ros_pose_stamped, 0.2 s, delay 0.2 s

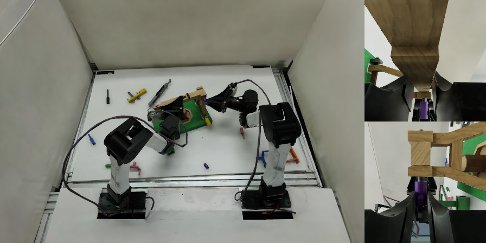R 411 -82 170, 43 90 0, 0 0 -100, 17. L 420 54 170, 100 5 1, -1 0 100, 24. Camera -191 23 964, 53 2 -85, -1 -100 -3
right_pose: {position: {x: 0.4115, y: -0.0817, z: 0.1701}, orientation: {x: -0.689, y: 0.155, z: -0.158, w: 0.690}}
right_gripper: {position: 0.0167}
left_pose: {position: {x: 0.4203, y: 0.0537, z: 0.1697}, orientation: {x: 0.484, y: 0.511, z: 0.514, w: 0.490}}
left_gripper: {position: 0.0238}

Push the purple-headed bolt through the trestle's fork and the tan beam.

right_pose: {position: {x: 0.4088, y: -0.0857, z: 0.1700}, orientation: {x: -0.692, y: 0.142, z: -0.146, w: 0.693}}
right_gripper: {position: 0.0000}
left_pose: {position: {x: 0.4200, y: 0.0534, z: 0.1696}, orientation: {x: 0.484, y: 0.511, z: 0.514, w: 0.490}}
left_gripper: {position: 0.0000}
